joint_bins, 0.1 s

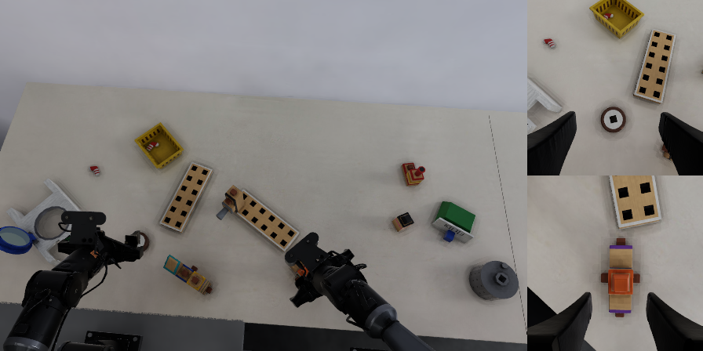R joints 41 79 -36 2 36 -6, 199 -145 92, 18 18 -97, 68 -73 0, 55. L joints 0 55 -29 -1 31 1, 247 291 167, 60 -2 -80, -3 -100 0, 81. Camera 71 -36 966, 39 2 -92, 6 -100 0

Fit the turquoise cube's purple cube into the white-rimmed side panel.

128 128 128 128 128 128 143 128 128 128 127 128 129 209
